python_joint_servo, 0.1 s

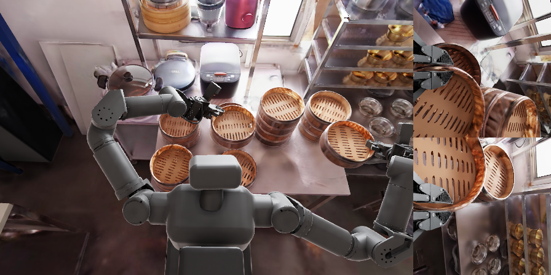R joints 49 -63 -87 -101 -52 74 35, 352 -697 239, 71 -8 -70, -11 -99 0, 14. L joints 56 147 61 -109 127 25 21, 523 -34 206, 49 -51 -70, -71 -71 2, 13. Camera -188 1 1162, 50 3 -86, 4 -100 0
right.servo_j([0.862, -1.108, -1.518, -1.768, -0.907, 1.295, 0.602])
right.gripper.move(0.014)
left.servo_j([0.970, 2.564, 1.057, -1.898, 2.211, 0.428, 0.361])
left.gripper.move(0.013)

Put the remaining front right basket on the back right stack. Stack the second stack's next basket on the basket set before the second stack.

right.servo_j([0.843, -1.225, -1.546, -1.680, -0.928, 1.343, 0.592])
right.gripper.move(0.000)
left.servo_j([0.948, 2.498, 1.079, -2.077, 2.220, 0.395, 0.415])
left.gripper.move(0.000)
